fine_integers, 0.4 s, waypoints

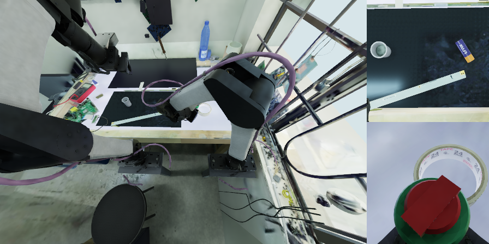R 268 -45 70, 63 -48 -61, -65 -76 -6, 31. L 279 265 301, 47 -1 -88, -1 -100 0, 90. Camera -88 -11 546, 50 4 -87, 4 -100 -3
26804,-4518,7000,24360,-9400,12356,3098,27881,26521,30077,30433,-202,7518,8960

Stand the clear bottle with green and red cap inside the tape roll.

26341,-5814,7568,24003,-8535,12445,2824,27879,26515,30081,30430,-203,7518,8960
